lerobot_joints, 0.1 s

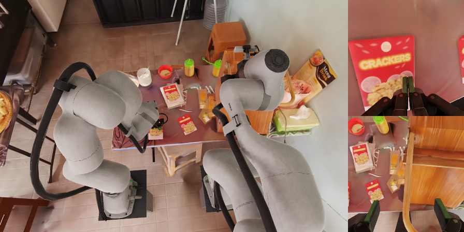R joints -4 -64 -7 -160 -2 125 -6, 344 -325 410, 49 1 -87, 1 -100 0, 86. L joints -18 14 -17 -153 -81 167 47, 328 49 16, 1 -35 -94, 1 -94 35, 0. Camera -182 -32 1103, 47 -1 -88, -7 -100 -2
{"right_j1.pos": -3.5, "right_j2.pos": -64.0, "right_j3.pos": -7.4, "right_j4.pos": -160.4, "right_j5.pos": -2.4, "right_j6.pos": 125.4, "right_j7.pos": -5.9, "right_grip.pos": 100, "left_j1.pos": -17.7, "left_j2.pos": 13.5, "left_j3.pos": -17.0, "left_j4.pos": -153.1, "left_j5.pos": -81.0, "left_j6.pos": 167.1, "left_j7.pos": 46.9, "left_grip.pos": 0}

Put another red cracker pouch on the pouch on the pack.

{"right_j1.pos": -3.5, "right_j2.pos": -64.0, "right_j3.pos": -7.4, "right_j4.pos": -160.4, "right_j5.pos": -2.4, "right_j6.pos": 125.4, "right_j7.pos": -5.9, "right_grip.pos": 100, "left_j1.pos": -16.8, "left_j2.pos": 17.1, "left_j3.pos": -16.2, "left_j4.pos": -151.2, "left_j5.pos": -82.6, "left_j6.pos": 167.9, "left_j7.pos": 51.4, "left_grip.pos": 0}
